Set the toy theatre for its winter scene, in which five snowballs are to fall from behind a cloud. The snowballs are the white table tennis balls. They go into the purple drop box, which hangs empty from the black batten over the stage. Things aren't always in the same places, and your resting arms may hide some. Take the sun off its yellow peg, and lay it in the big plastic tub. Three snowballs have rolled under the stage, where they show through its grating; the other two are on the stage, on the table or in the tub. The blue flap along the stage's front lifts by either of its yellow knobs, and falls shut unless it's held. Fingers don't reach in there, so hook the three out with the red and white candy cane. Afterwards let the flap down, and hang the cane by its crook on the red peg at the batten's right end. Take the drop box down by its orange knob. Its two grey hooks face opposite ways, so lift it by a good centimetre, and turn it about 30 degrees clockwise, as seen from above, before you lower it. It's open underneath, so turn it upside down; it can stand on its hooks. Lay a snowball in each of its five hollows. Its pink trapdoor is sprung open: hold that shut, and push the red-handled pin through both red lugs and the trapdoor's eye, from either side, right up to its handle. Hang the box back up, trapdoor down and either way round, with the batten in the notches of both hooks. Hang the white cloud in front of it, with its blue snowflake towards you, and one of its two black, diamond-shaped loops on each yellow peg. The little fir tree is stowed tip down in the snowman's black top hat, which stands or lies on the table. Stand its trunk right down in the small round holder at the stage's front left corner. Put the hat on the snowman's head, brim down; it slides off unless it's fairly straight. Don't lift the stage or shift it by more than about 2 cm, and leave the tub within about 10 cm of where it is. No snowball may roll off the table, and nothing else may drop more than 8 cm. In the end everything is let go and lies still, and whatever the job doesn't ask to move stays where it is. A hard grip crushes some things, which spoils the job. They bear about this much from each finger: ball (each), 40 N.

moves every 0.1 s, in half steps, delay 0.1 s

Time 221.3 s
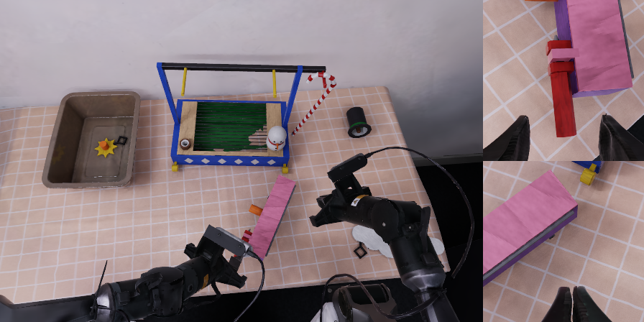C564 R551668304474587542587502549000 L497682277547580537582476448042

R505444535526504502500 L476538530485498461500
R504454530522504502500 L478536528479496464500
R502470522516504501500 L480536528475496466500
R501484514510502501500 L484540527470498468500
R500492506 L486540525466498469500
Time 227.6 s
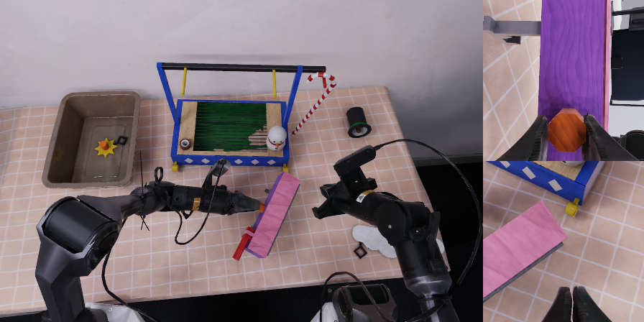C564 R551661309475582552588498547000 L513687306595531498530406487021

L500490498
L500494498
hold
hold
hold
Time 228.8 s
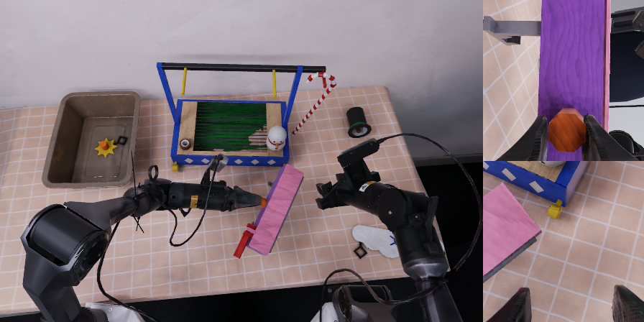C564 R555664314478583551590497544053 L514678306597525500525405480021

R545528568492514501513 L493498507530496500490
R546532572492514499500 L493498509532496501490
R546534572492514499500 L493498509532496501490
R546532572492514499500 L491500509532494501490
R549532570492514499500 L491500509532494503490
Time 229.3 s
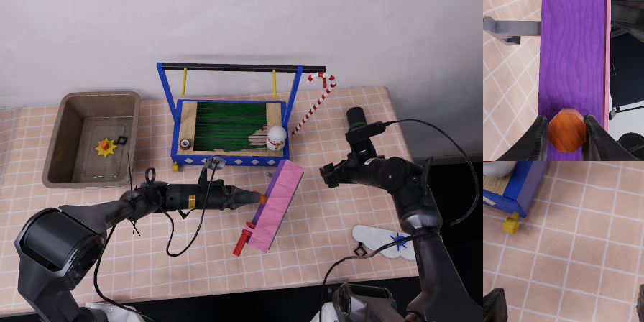C564 R564670328483586548594499535074 L513675308597523506523411462021

R551534570492516499500 L493500509534496503490
R551534568490516499500 L493500509534496503490
R553536568490516499500 L493502509534496503490
R553536566490516499500 L493500507534494505490
R553536566490516499500 L493498507532494505490
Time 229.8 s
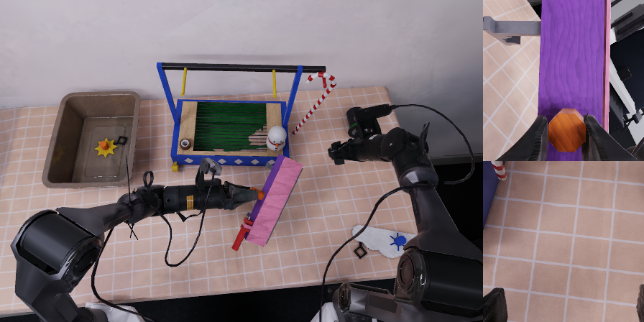C564 R573676343488589545597500526074 L512674310597520513524422442021

R555536567490518499500 L493498507532494505490
R555536567490518497500 L493500509534494505490
R553538562488516499500 L493502507534496507490
R553538560488516499500 L493500507534496507490
R553540558486516501500 L494500506532496507490
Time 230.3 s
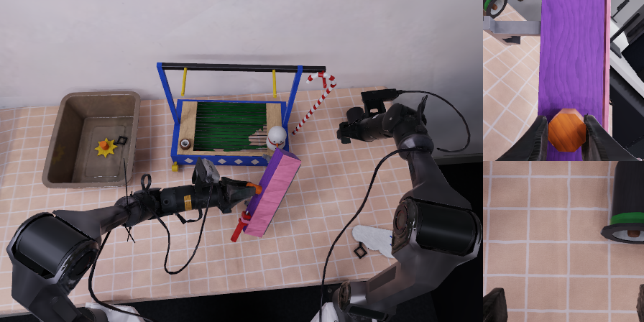C564 R583682359495590542599499516074 L510672313596518521528438427021

R552540556486516501500 L494500506532494507490
R552540554486516501500 L494500506532494507490
R552540552484518499500 L494498506531494509490
R552540552484518499500 L496498504531496509490
R536532529488512501500 L496498504537494511490
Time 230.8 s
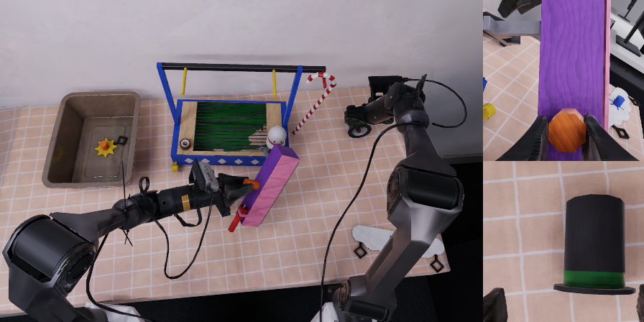C564 R593688374500593538600498505074 L508671315595516528532457416021

R522522506490506501500 L494500506541494511490
R511514491492504501500 L493498507545492514490
R507510489494502502500 L493498509547492516490
R507512489494502502500 L493496507547492516490
R505512488494502502500 L491496507547492518490
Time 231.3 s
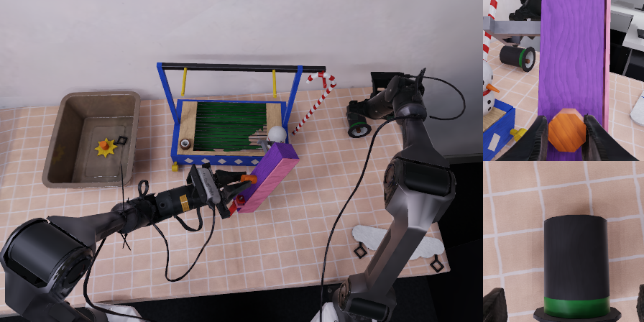C564 R596690377501594535600498502074 L507668318592513536538487408021

R505510490494502502500 L491498507545492518490
R503508492 L493498507545490520490
R502504496 L493500507545490520490
L493500507544490522490
L491500507542490521490
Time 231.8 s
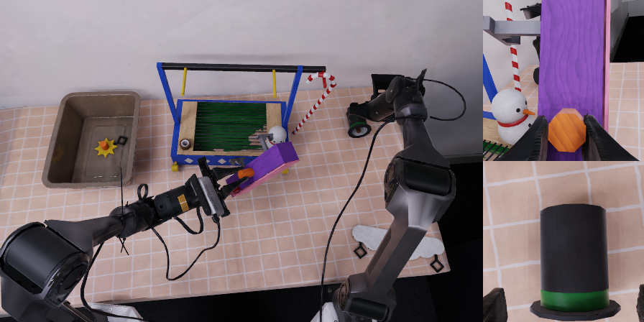C564 R596691376501595533600499501074 L505665320589509545543521412021

L491498507542490521490
L491498507542490523490
L493500507542490523490
L493500507542490525490
L493500507542490525490
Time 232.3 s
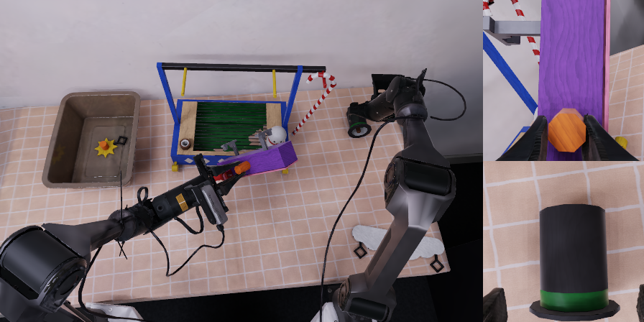C564 R596691376501595533600499501074 L503662323585505553543553427020

L493498507540488527490
L493498507540488527490
L491500507540488527490
L491500507540488529490
L494500506538488529490
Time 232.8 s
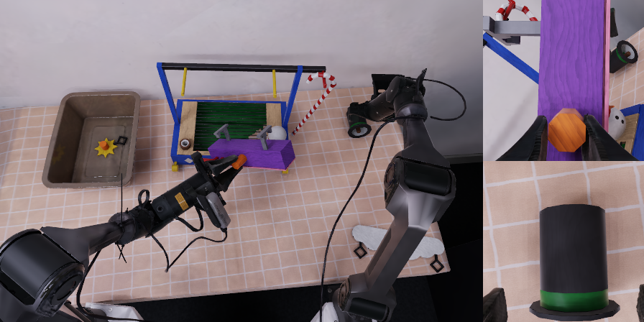C564 R596691376501595533600499501074 L501660325580502561536579450020

L494498506538488529490
L494500506538488531490
L493500507538488531490
L493500507535488533490
L494500506535488533490
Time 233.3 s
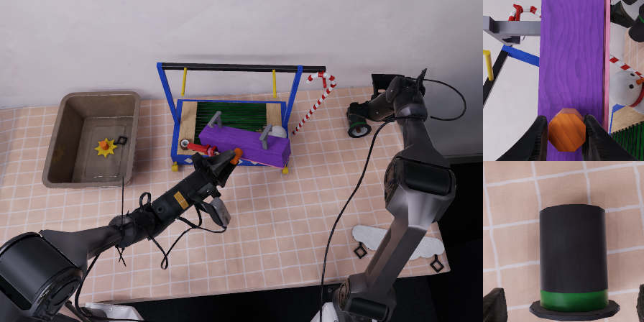C564 R596691376501595533600499501074 L499657327574498567523595477020

L494500506535488533490
L494498506535488533490
L496502504522492524490
L500504498511496513490
L502508496502500506490
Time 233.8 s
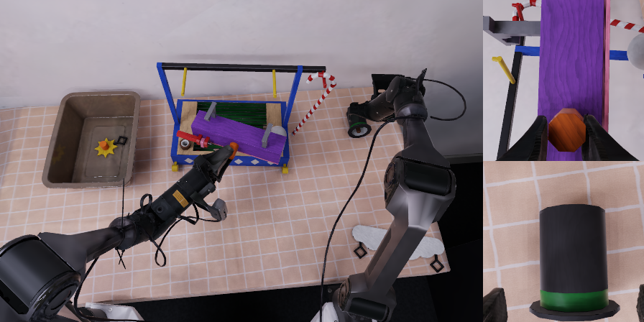C564 R596691376501595533600499501074 L497655329569496572505600501020

L504510494
L504510494
L504510494
L504508494
L502506496
L502504498
